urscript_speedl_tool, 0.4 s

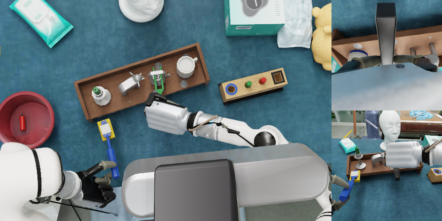R -11 985 174, -6 81 59, -99 1 -11, 17, tips -6 79 129, -6 122 136, -13 89 82, -31 89 77, -50 95 73. L -129 948 1, 76 30 58, 2 88 -48, 17, tips -6 74 128, -5 117 135, 6 83 82, 24 84 76, 43 90 74. Camera 1111, 0 99 15, 100 0 0

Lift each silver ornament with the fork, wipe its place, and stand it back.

speedl(in_tool([-0.015, 0.000, 0.010, 0.00, 0.00, 0.00]), a=5) # right
rq_move(255) # right
set_thumb([0.000, 0.000, 0.000]) # right
set_index([0.000, 0.000, 0.000]) # right
set_middle([0.000, 0.000, 0.000]) # right
set_ring([0.000, 0.000, 0.000]) # right
set_little([0.000, 0.000, 0.000]) # right
speedl(in_tool([0.000, 0.000, 0.000, 0.00, 0.00, 0.00]), a=5) # left
rq_move(255) # left
set_thumb([0.000, 0.000, 0.000]) # left
set_index([0.000, 0.000, 0.000]) # left
set_middle([0.000, 0.000, 0.000]) # left
set_ring([0.000, 0.000, 0.000]) # left
set_little([0.000, 0.000, 0.000]) # left
